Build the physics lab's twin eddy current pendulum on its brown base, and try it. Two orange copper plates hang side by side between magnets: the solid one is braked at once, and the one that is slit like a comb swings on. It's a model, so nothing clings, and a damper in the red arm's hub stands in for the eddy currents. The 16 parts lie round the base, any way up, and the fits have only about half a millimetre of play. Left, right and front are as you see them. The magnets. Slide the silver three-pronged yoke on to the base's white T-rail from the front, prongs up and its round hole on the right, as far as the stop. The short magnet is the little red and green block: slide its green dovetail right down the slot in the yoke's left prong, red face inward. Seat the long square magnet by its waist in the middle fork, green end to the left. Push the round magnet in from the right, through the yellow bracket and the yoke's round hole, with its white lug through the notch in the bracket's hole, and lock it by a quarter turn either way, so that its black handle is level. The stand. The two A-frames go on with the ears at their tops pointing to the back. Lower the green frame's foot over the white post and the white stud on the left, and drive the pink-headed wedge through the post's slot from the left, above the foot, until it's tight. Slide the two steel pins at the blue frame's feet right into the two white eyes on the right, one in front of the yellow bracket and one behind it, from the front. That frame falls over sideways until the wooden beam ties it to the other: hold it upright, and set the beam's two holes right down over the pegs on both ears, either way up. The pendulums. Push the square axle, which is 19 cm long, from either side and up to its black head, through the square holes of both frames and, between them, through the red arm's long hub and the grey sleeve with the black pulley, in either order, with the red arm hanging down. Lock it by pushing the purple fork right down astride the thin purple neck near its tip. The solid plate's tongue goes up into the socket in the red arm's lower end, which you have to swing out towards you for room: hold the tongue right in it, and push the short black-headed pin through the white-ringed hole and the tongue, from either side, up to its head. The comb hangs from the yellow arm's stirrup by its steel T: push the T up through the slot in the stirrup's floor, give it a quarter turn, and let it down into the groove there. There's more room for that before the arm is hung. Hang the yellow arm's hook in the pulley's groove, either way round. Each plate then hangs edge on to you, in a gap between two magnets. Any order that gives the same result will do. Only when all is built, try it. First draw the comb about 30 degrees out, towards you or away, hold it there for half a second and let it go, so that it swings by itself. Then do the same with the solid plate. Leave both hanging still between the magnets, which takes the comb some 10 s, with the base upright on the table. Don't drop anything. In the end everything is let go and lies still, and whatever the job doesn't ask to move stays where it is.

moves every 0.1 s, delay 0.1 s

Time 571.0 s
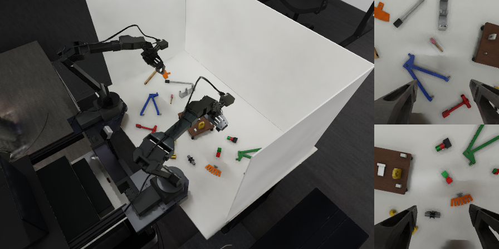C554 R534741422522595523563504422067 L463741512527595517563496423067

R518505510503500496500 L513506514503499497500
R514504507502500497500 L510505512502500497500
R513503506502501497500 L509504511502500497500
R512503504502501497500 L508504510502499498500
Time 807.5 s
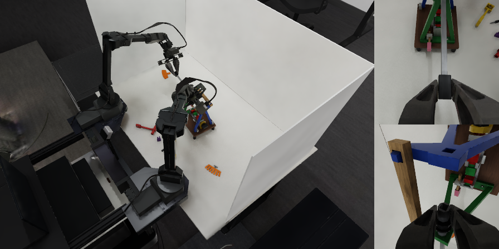C554 R514758475529584547425550456014 L486758521535572439414499450015

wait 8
R498500500
R497501501500499499490
R497501502
R497500501
R497501501
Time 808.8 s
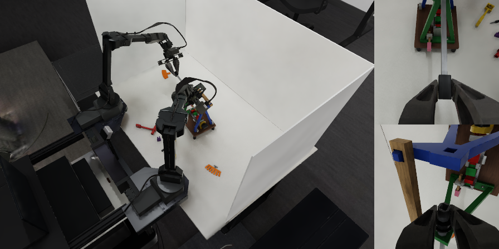C554 R514758475529584547426551456014 L486758521535572439414499450015

R497501501
R498501501
R497500500
R498500500
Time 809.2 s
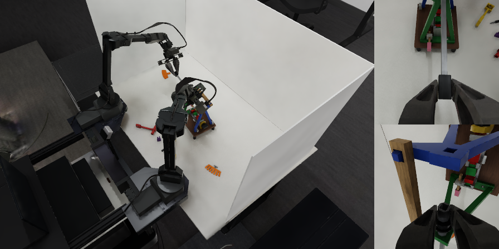C554 R514758476529583547426551456014 L486758521535572439414499450015

R498500500
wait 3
R498501501
R497501501
R497501501
R497501501
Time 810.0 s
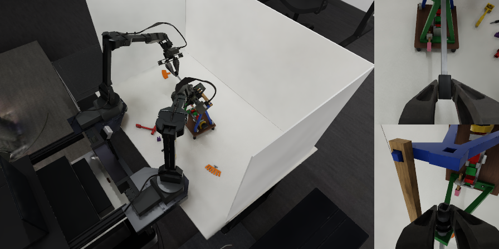C554 R513758476529583547426551456014 L486758521535572439414499450015

R497501501
R497501501
R498501501
R498500501
R498500501
R498500501
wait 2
R498500501
R498500502
R498500502
R498500501
